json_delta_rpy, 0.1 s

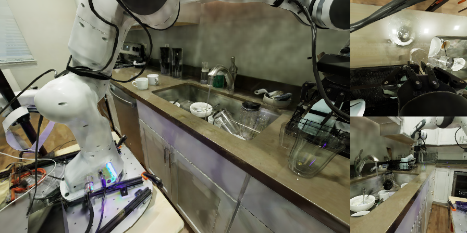R 515 -480 127, 7 14 -99, 1 99 14, 42. Camera -36 -495 337, 55 67 -49, 77 -64 0

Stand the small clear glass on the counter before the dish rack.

{"arm": {"position": {"x": -0.7, "y": 2.4, "z": 3.8}, "grip": 0.48}}
